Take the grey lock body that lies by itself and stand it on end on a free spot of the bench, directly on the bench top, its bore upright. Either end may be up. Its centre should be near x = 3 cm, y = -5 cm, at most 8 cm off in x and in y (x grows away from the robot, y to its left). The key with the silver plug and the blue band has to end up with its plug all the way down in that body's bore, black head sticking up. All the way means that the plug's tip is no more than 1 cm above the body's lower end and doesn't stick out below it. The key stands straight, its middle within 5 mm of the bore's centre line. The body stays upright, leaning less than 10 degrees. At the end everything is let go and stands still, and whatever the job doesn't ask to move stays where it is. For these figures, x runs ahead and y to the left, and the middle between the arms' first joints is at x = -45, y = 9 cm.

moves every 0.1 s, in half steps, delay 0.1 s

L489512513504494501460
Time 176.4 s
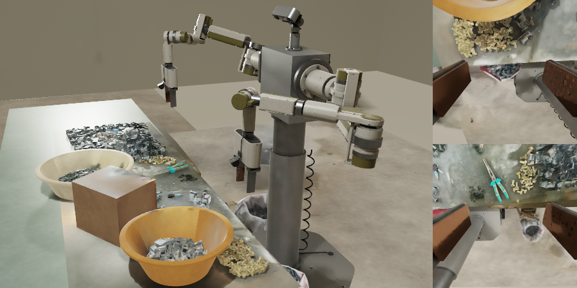C520 R446642773503600500468501595084 L522666598498600500468500595084

R504502495 L478520526507486505460
R506502496 L467534539511472506479
R503502499 L458544551517462506493
L458546553523454506500
R503502497 L458544551526446505500
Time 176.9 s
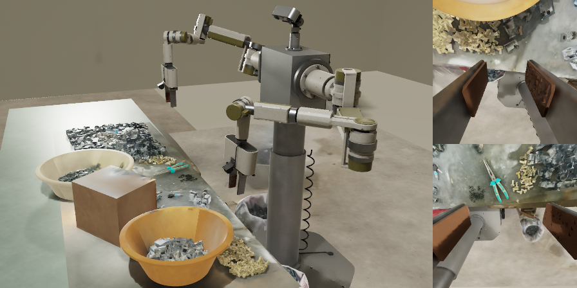C520 R446642773503600500468501595084 L512676608491599511440485579042

L461542548529442502500
L461540548532442501500
L465540545530442498500
L465538543531440496500
L465536545534440495500
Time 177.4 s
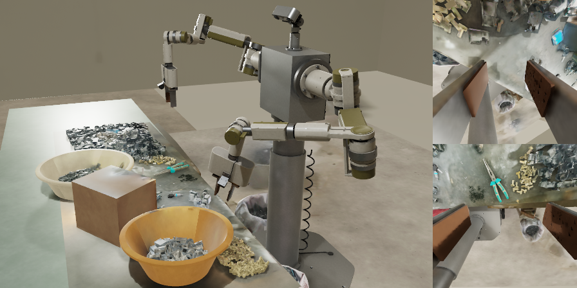C520 R446642773503600500468501595084 L501687621478593530408470525042

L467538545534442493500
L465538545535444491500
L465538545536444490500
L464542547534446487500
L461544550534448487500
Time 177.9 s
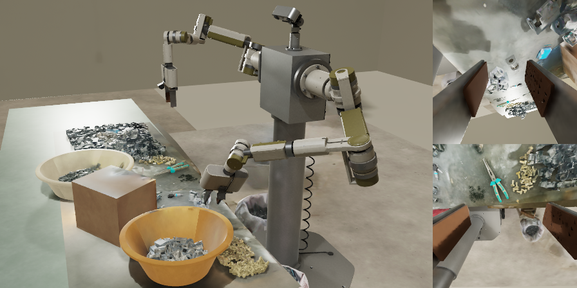C520 R446642773503600500468501595084 L491698633465583544409482462042

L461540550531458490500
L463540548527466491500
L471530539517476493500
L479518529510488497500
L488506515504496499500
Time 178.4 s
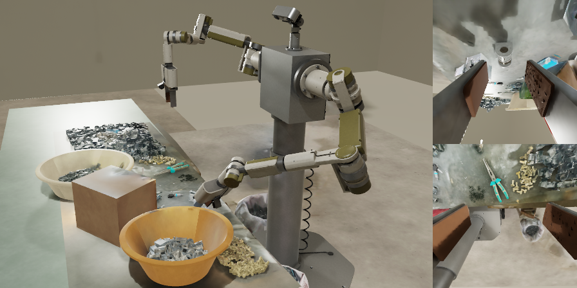C520 R446642773503600500468501595084 L482708643457576549424500435042

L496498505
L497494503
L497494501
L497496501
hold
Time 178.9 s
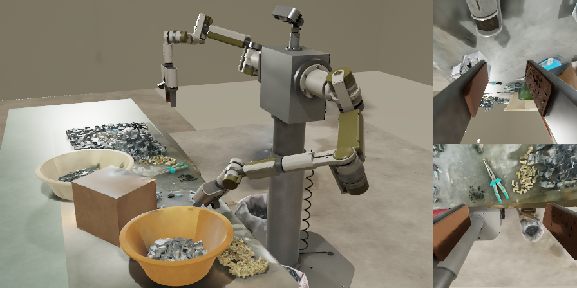C520 R446642773503600500468501595084 L482708644457576549425500434042

hold
L519500494498496499500
L537504486497492497500
L548520479494490494500
L553536477492486493500
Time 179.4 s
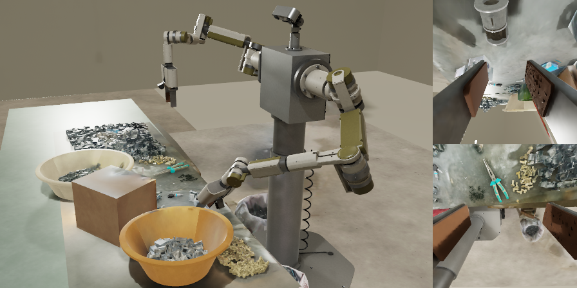C520 R446642773503600500468501595084 L487709642456577546427500431042

L527540489495492496500
L504542501
L496532505
L499524504
L499512502
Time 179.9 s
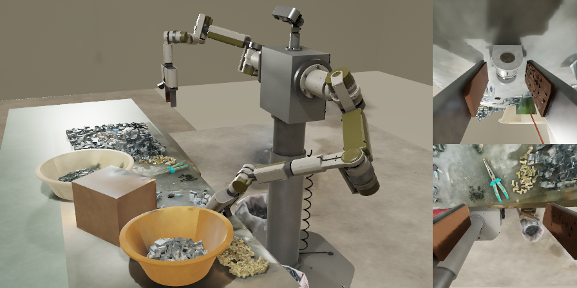C520 R446642773503600500468501595084 L491719640457580541431500427042

L500504500
hold
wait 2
L504498499500502500494
L508496496500502500494
L505498498500500500488
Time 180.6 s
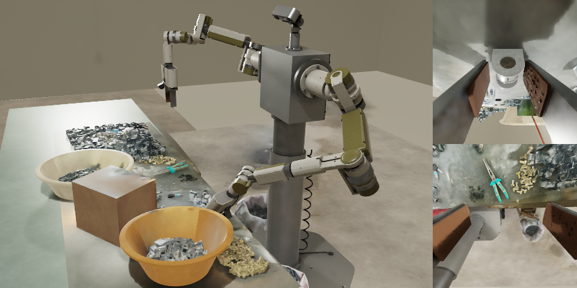C520 R446642773503600500468501595084 L492719640457580542430500428038

L503500499500498500488
L500500500500500500488
L500500500500500500488
L500500500500500500488
L500500500500500500494
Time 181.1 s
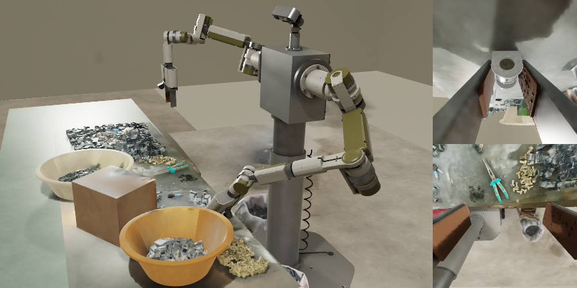C520 R446642773503600500468501595084 L492719640457580542431500428027

L499478502500500500494
L498456506500502500494
L488436515490516511504
L482426525482532521500
L472440547475544527500
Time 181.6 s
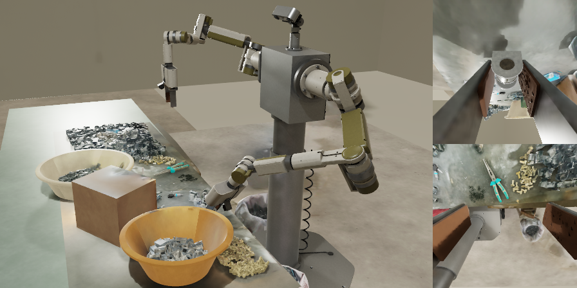C520 R446642773503600500468501595084 L492709642457580541425493435027

L465460562471550532500
L463478572471554534500
L464494570468556535500
L464498570466558536500
L465500566465558538500
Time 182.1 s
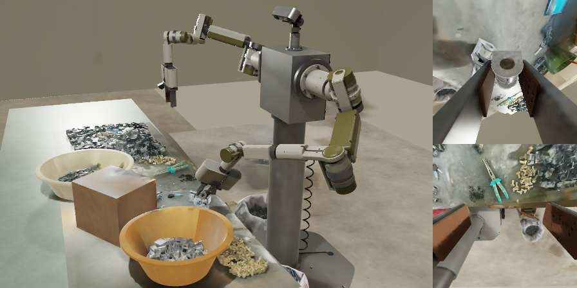C520 R446642773503600500468501595084 L482702659453578541412453487027

L467500567465558538500
L468500565463558538500
L468500565464558540500
L469502563464556540500
L469502563462556540500
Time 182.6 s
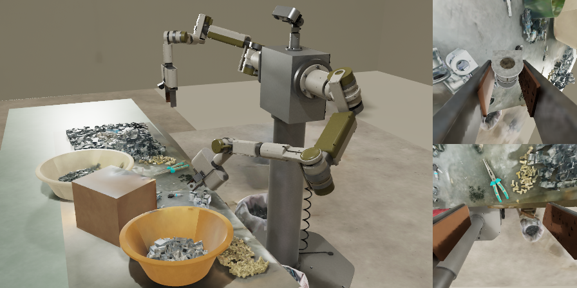C520 R446642773503600500468501595084 L472702677447573542453433557027

L468500565462556541500
L468500565464554542500
L469500568464552540500
L467502569462550540500
L465502573464550542500
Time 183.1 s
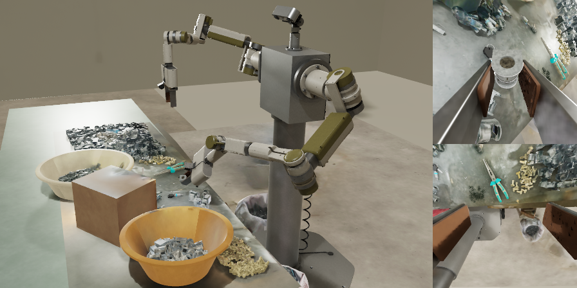C520 R446642773503600500468501595084 L464703692442568545512452587027

L465508574466546541500
L462514576467542537500
L467536569471536532500
L472556560475528527500
L485556541487514512500
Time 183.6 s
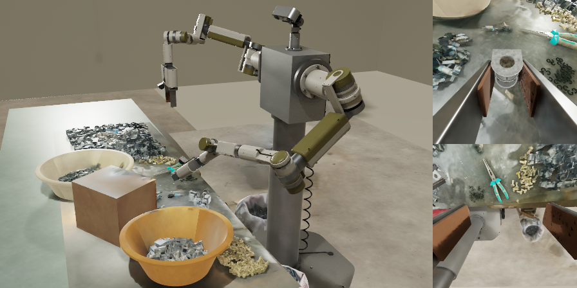C520 R446642773503600500468501595084 L453709710438561549558493581027

L493550525
L496536511
L500522506
L499510502
hold
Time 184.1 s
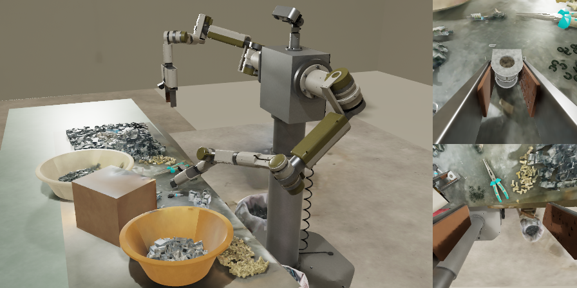C520 R446642773503600500468501595084 L452719715438561549561498579027

hold
hold
R499512485500500500460 L500500500500500500523
R501524468500500500460 L500500500500500500523
R503542446501502498474 L508484495500500500507
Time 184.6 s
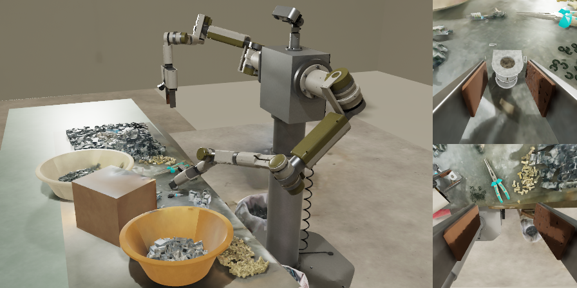C520 R446645770503600500467501594048 L451719715438561549561498579050

R502554429501502496488 L516470486
R502564418502502494500 L524452475
R502568411502504494500 L531440462
R505570408502504494500 L531428443499498504500
R505570408502504494500 L528422429
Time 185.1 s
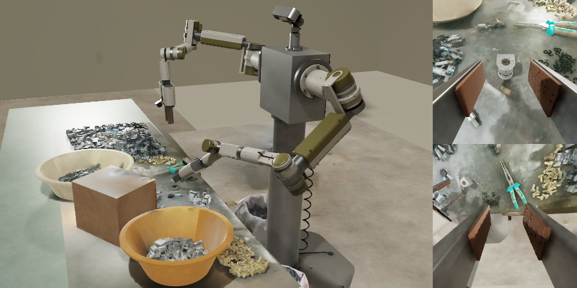C520 R446660750506600500471501596037 L458707709438561549561498579050

R505570408502504494500 L522424421496498505500
R505570408503504492500 L518426415494496504500
R505572408503504492500 L520426414496496505500
R505572408502506494500 L519426411496496505500
R507570409502506494500 L528452404494494504500
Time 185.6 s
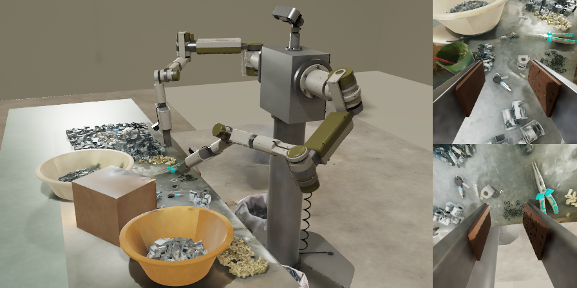C520 R446680723512599502477501597037 L465684686434560545559503581050

R507570409503504492500 L537476398496494505500
R509574412502504494500 L545514404497496503500
R510574412501504496500 L549544407495496502500
R513568424501502496500 L546550419497496503500
R514564433501502496500 L542546430
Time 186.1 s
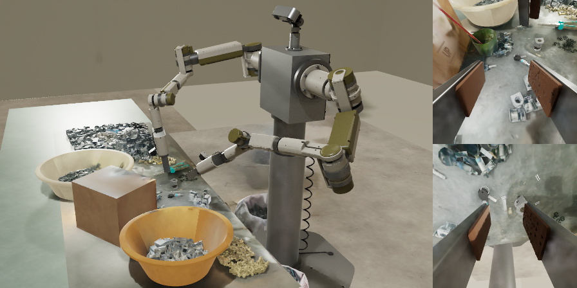C520 R446699700516599503481500598037 L476688662430558541556509583050

R513548453 L530534451
R513532471 L521524465498496499500
R507516488 L510510484
R503504497 L503502497
hold
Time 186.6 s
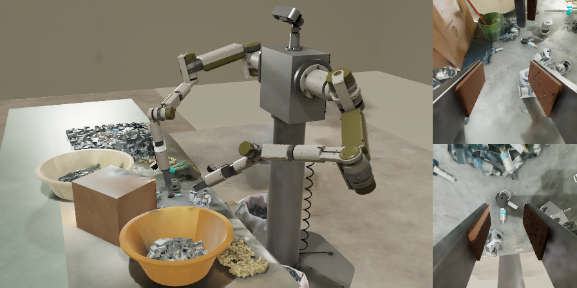C520 R448707693517598503482500598037 L481693654429559539555510583050

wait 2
R505518498
R508534495
R510546495
R510554495
R510542497
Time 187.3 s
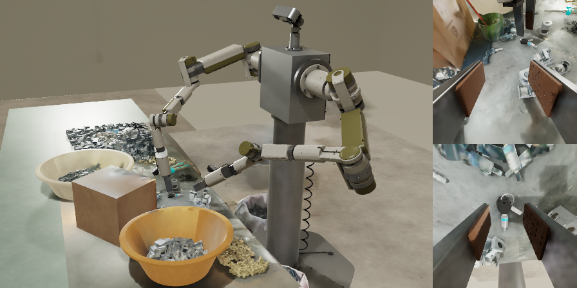C520 R450716692517599503482500598037 L482693654429559539555510583050

R506528500
R502520501
R502516501
R503508499
hold
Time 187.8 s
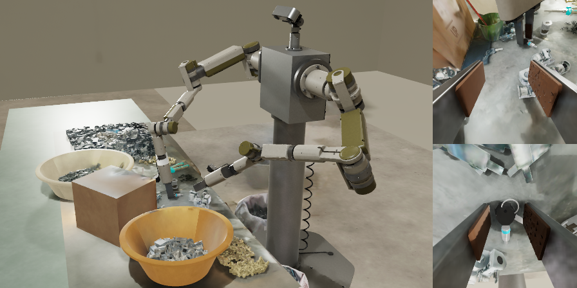C520 R451721692517598503482500598037 L482693654429559540555510583050

hold
hold
R500500500501498498491
R500500500501498498491
R501500498500500500481
R500500500500500500481
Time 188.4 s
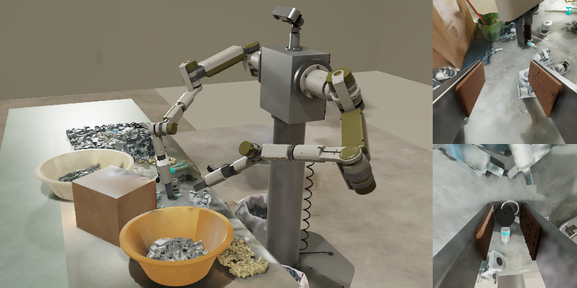C520 R450722692518598503481500598024 L482693654429559540555510583050

R500500500500500500486
R500500500500500500491
R500500500500500500491
R500500500500500500491
hold
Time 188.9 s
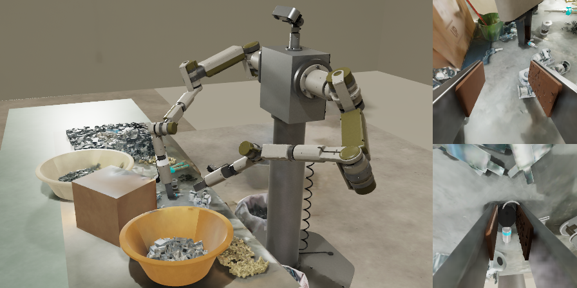C520 R450722692518598503481500598019 L482693654429559540555510583050

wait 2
R499480502501504498490
R501462504499508497490
R499456502497538484490
R499458504496568471490
R495462507499578468490
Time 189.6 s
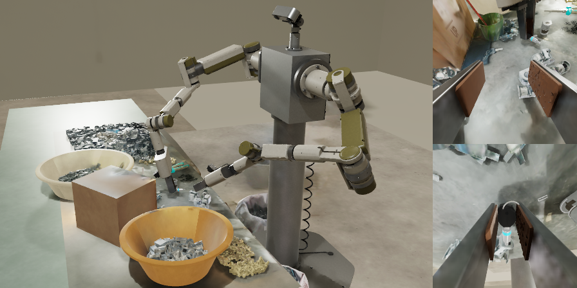C520 R452714692527596497503502600019 L482693654429559540555510583050

R497466509503580463490
R497470508507580458490
R497472509507580456490
R497474509513578453490
R497478514516576450490
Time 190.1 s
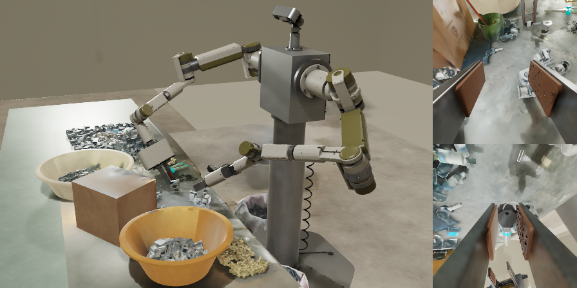C520 R451704694552579468575476562019 L482693654429559540555510583050

R498480510516574449490
R498482516518572445490
R500482517521570442490
R498484518522566440490
R498486518522564438490
